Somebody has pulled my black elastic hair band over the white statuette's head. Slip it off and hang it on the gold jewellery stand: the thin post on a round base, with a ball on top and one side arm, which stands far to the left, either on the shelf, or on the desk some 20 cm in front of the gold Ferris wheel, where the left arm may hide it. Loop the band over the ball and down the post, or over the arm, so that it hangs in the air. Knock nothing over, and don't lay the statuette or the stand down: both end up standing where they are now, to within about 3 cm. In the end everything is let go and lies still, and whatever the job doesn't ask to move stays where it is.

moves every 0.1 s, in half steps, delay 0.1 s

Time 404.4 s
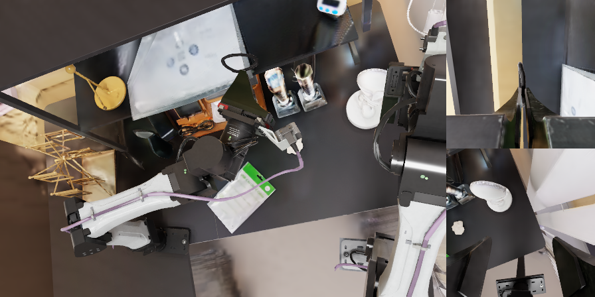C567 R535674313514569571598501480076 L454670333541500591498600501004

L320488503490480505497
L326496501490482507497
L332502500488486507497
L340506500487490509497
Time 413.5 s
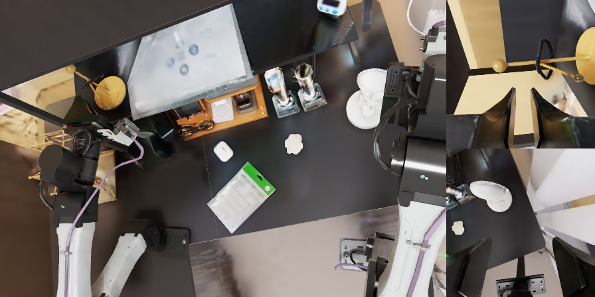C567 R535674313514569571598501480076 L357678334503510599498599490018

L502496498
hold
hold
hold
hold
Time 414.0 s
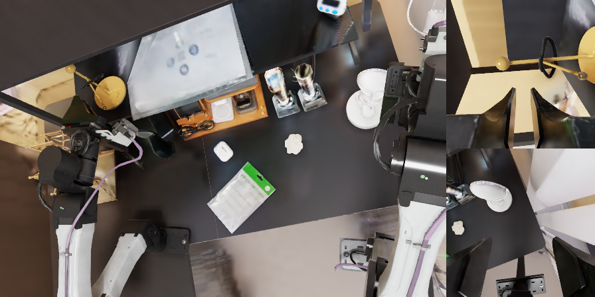C567 R535674313514569571598501480076 L357677334503510599498600490018

hold
hold
hold
R496512500
R494526500
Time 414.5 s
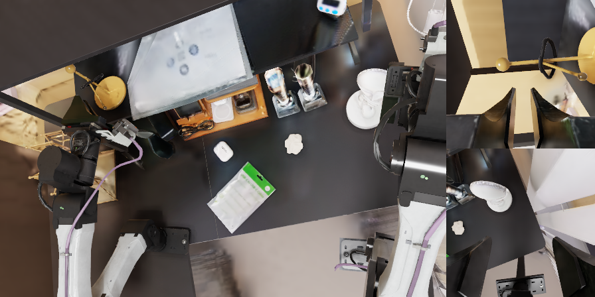C567 R535675314514569571598501480076 L357677334504510599498600490018

R484554501500498500500
R478566500
R470582502510498497500
R471590508514498497500
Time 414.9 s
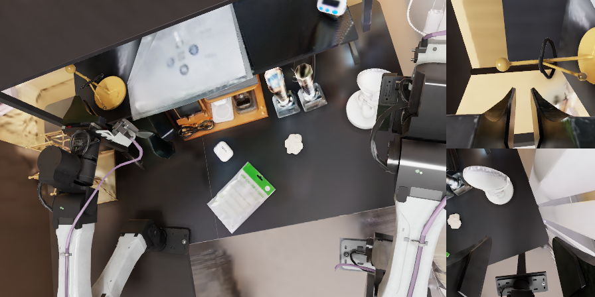C567 R533687312512574567598501482076 L357677334504510599498600490018

R465602519518502495500
R462604527524506494500
R452606536532510494500
R453602542540516493500
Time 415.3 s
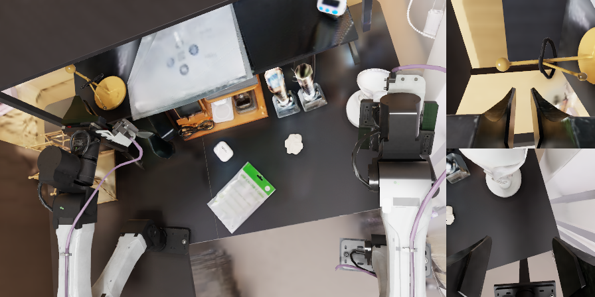C567 R524710311510574567599500486076 L357677334504510599498600490018

R449594548548522493500
R448586556552528494500
R458570563556536494500
R471556568558542494500
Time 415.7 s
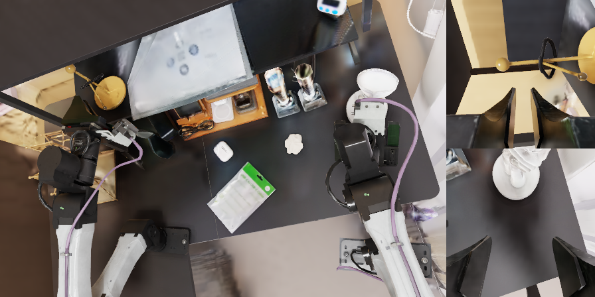C567 R513734313514566574599495486076 L357677334504510599498600490018

R485540573558548494500
R493530575558550494500
R503518574560554494500
R507512574560554494500
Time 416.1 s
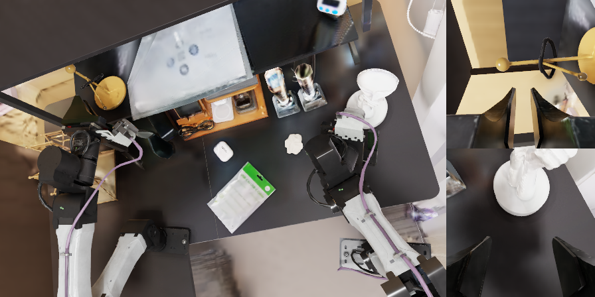C567 R509748321531551580595490470076 L357677334504510599498600490018

R508504562554548496500
R510494549548542499500
R508478529538530501500
R505472518528520502500
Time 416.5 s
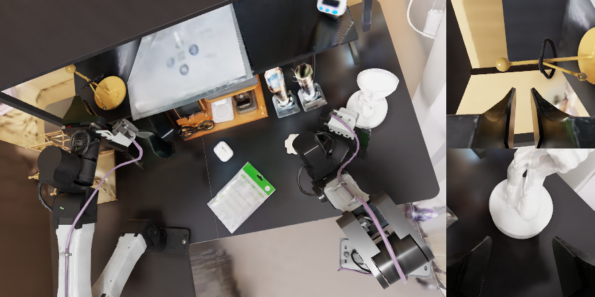C567 R509755329548535580587491451076 L357677334504510599498600490018

R501470510522514502500
R500478506514510501500
R500486502510508499500
R500490500506506500500
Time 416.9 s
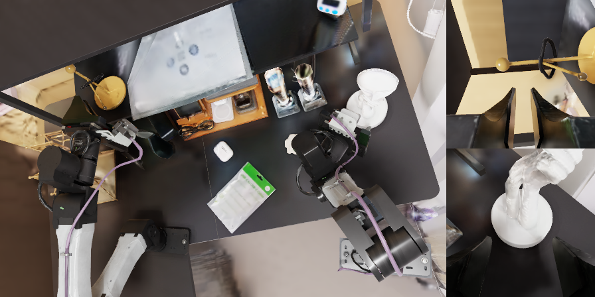C567 R510752330552528581584497446076 L357677334504510599498600490018

R500494500504504500500
R500496500
hold
hold
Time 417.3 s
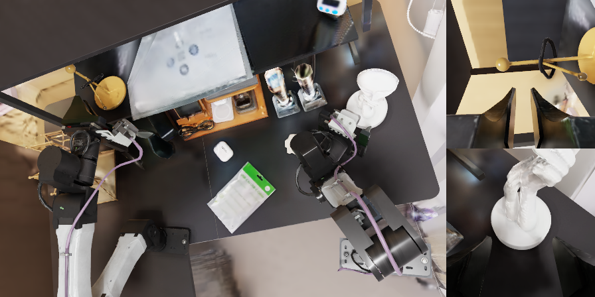C567 R510751330554526580583498445076 L357677334504510599498600490018

hold
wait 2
R505504510502506498500
R509506519504514496500
R517508535508526493500
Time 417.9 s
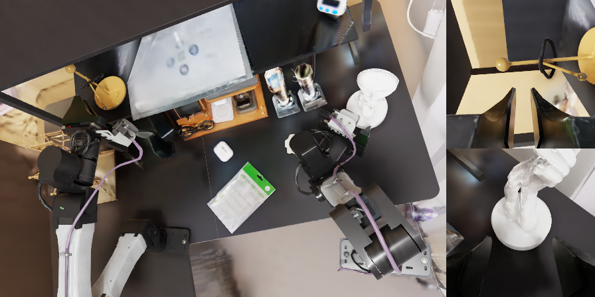C567 R510752331555526579582498444076 L357677334504510599498600490018

R525506544513534491500
R533504542513540491500
R545502535513542491500
R548496525512542493500
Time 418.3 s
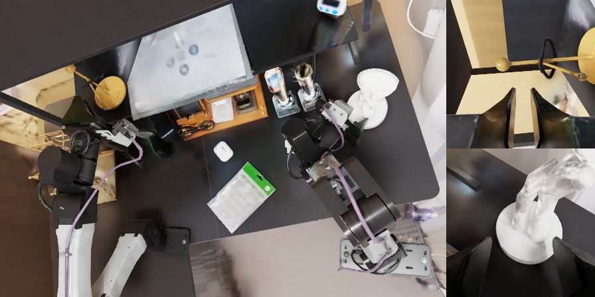C567 R510754339566520572574498433076 L357677334504510599498600490018

R551502512503538492500
R548508501497534492500
R546512497495530490500
R537514489491520491500
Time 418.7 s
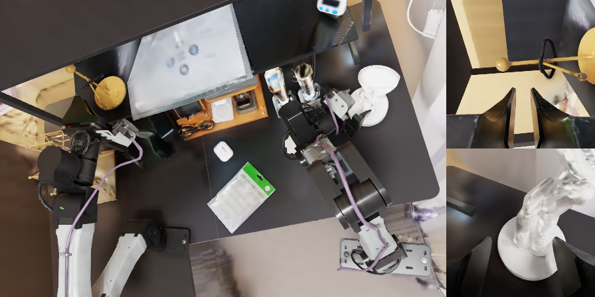C567 R513752344578515561561503421076 L357677334504510599498600490018

R531514484489514493500
R527512480489508493460
R523510482489506493460
R521510484489504493473
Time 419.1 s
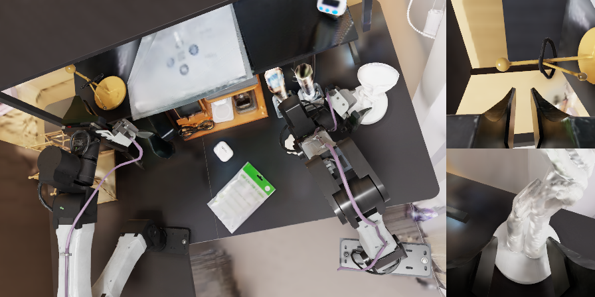C567 R515753344581514557557503418055 L357677334504510599498600490018

R519510487492504495484
R519510487492504495484
R517510487492504495484
R515510489492504495490
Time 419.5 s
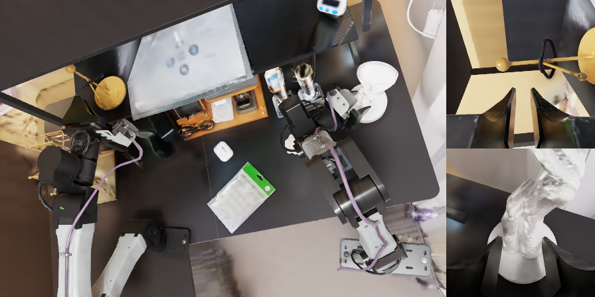C567 R516753344582514556556502417049 L357677334504510599498600490018

R511510489492502497490
R509508491492500497490
R505508492492500497490
R506508494492500497490
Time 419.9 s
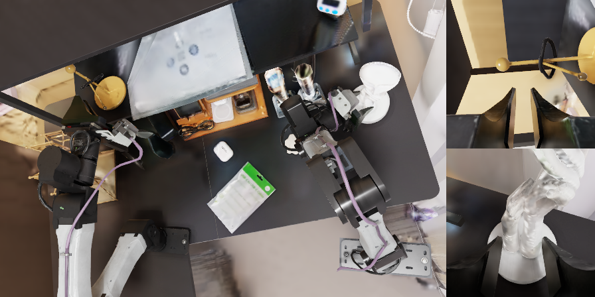C567 R517753343583513555555502417049 L357677334504510599498600490018

R506508494492500497490
R504508494492498497490
R504508494492498497490
R504508494492498499490
R502504496496494498490
R500500498500490500490
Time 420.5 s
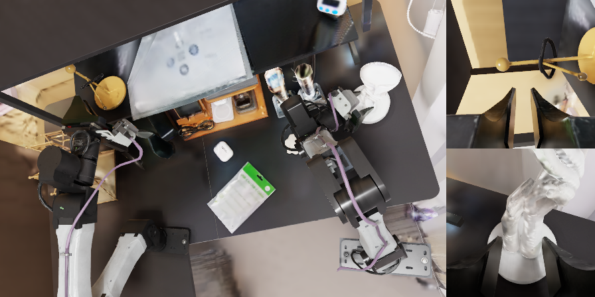C567 R517753343583513555555502416049 L357677334504510599498600490018

R498498496500484500490
R494498500498480502490
R490496505498472504490
R487494509498466504490
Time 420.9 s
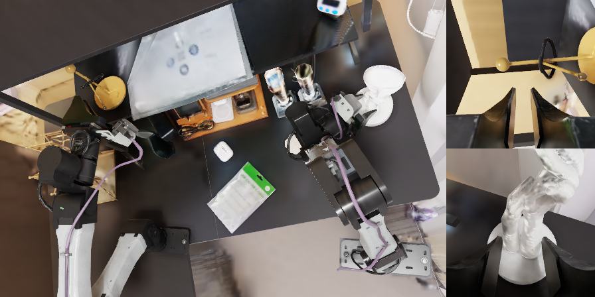C567 R519753341581511557557502418049 L357677334504510599498600490018

R483494509498456504490
R481490509498448504490
R479488510500436502490
R475486510502424504486
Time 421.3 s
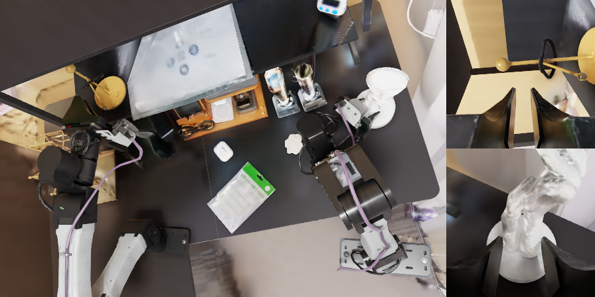C567 R520754338572514568569498428042 L357677334504510599498600490018

R469470518511420507500
R454438535525418516500
R500500500500500500500
R500500500500500500500
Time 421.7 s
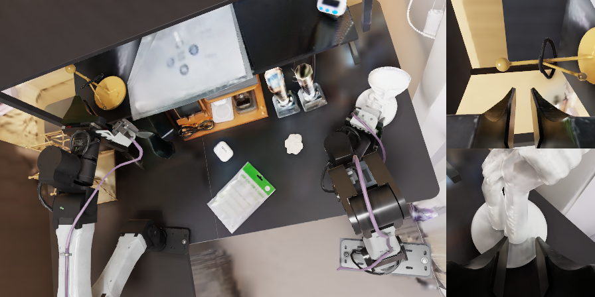C567 R524759335551523583586493449033 L357677334504510599498600490018

R500498502502506498500
R494496500
R494496500
R488494503504498504540
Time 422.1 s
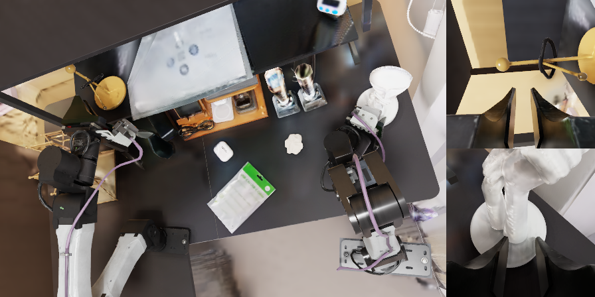C567 R524759335553522582584492447033 L357677334504510599498600490018

R484490505506502504540
R473484514511504507537
R459482521513504509514
R454476527515508509508
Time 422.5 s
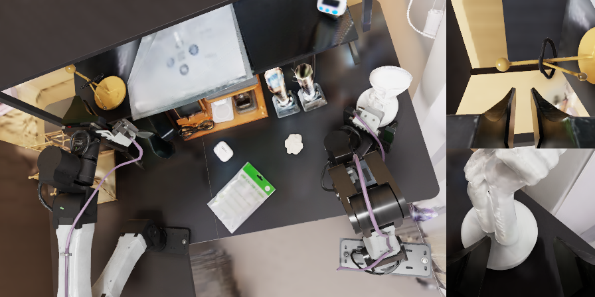C567 R526759334559521578581491441081 L357677334504510599498600490018

R452472532519510511500
R464470535521514509500
R477468538525518508500
R483466537525520506500
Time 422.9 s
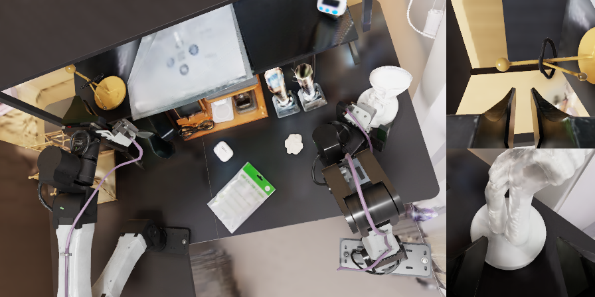C567 R523759336565520574576490436085 L357677334504510599498600490018

R485466537525518506500
R482466531525512508500
R480466526525506510500
R478466524525502510500
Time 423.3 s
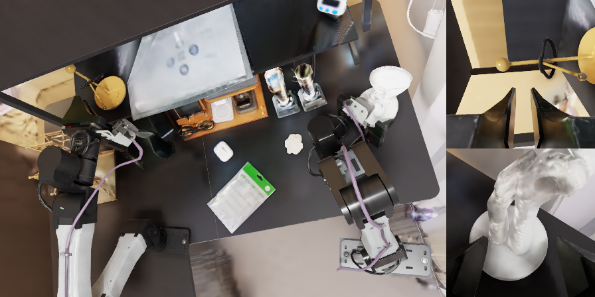C567 R525758338571517568570489429085 L357677334504510599498600490018

R476468524525500512500
R474468526525498512500
R474468526525498512500
R474468526523498510500
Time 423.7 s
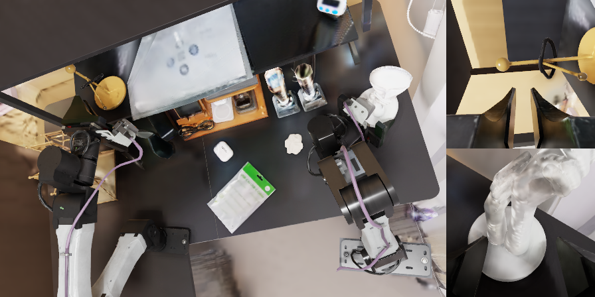C567 R525758338572517567569490428085 L357677334504510599498600490018

R478472522521498511500
R487480515515498507500
R495486508510498505500
R498490504506500504500
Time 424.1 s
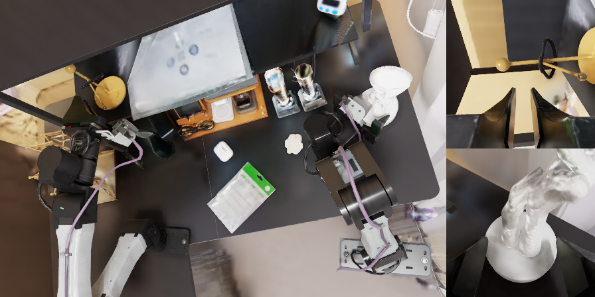C567 R522755340571514569570497428085 L357677334504510599498600490018

R498496502
hold
hold
R508498505
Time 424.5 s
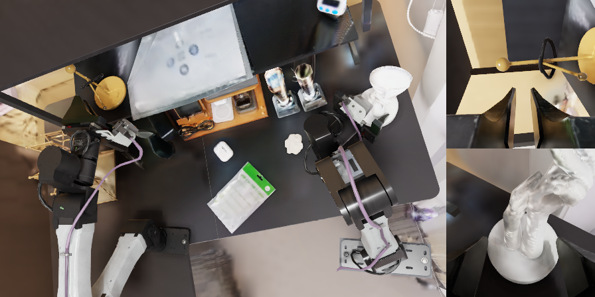C567 R522755341571514569570500428085 L357677334504510599498600490018

R517498513498500498500
R526498520
R530502524
R522506520494498496500
R511510513492494497500
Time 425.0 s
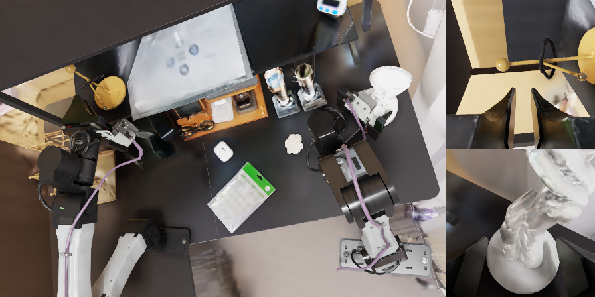C567 R525753343573513567568502427085 L357677334504510599498600490018

R501510510492492497500
R501510508492494497500
R502510506492494497460
R502510506492494497460
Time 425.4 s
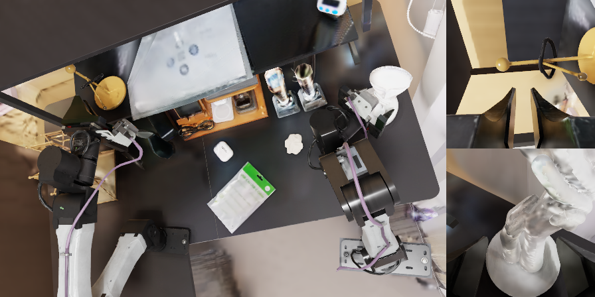C567 R525753343572513568568501427077 L357677334504510599498600490018

R504510504492496497464
R502508504494496498482
R502508502494498498483
R502508500494498498483
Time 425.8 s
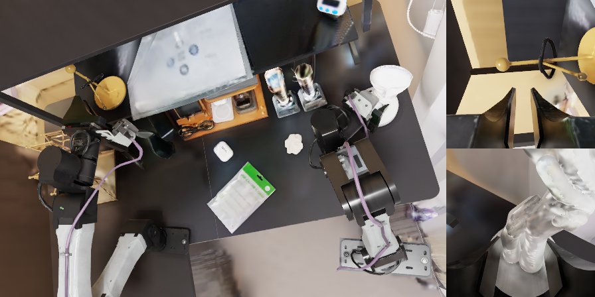C567 R525753344572513569569501428051 L357677334504510599498600490018

R502508498
R502508498
R500508498
R500508496
R500508496
R500508496
R500506496
R500506498
R500506498
R500506498
R500506498
R500506496
R500506496
R498500498498492498490
R496496498500484500490
R492494497500474500490
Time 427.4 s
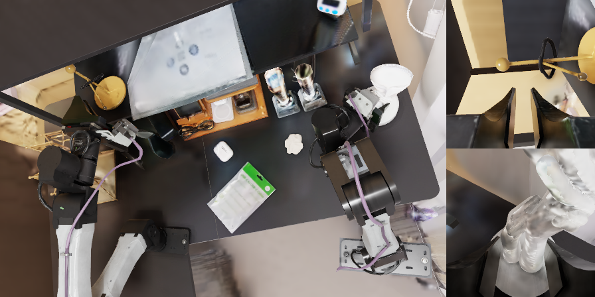C567 R526753345571513569570501428051 L357677334504510599498600490018

R490494495500468500490
R485492493500464500490
R481490493500460498490
R479490493502458498490
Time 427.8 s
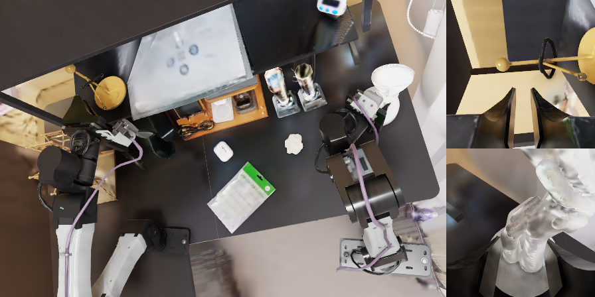C567 R526753344562514577578501437051 L357677334504510599498600490018

R475488494502458498490
R475486494502458498490
R473486494502456498490
R471486492504456498490
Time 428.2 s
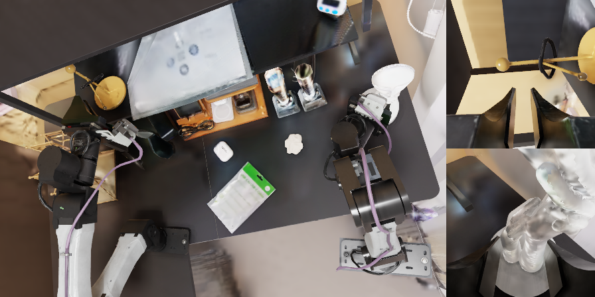C567 R525753344548515586587501451051 L357677334504510599498600490018

R469486492504454498490
R467486492504454498490
R467486492504454498490
R467486490504456500490
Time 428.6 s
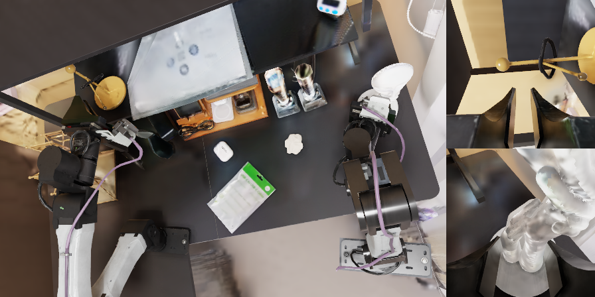C567 R524753343532516593595501467051 L357677334504510599498600490018

R465488489504454500490
R465488489504454500490
R463488489506454500490
R461488487506454500490
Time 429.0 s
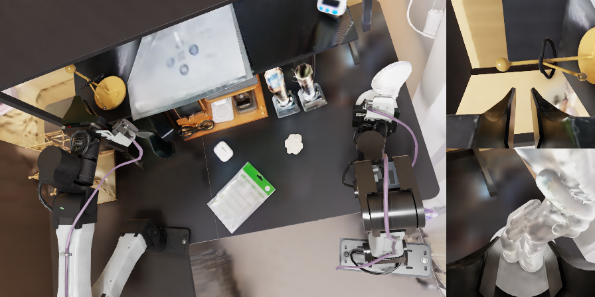C567 R523754343516517597599501484051 L357677334504510599498600490018

R461488485506454500490
R463488483504454502490
R463488483504454502490
R463488483504454502490
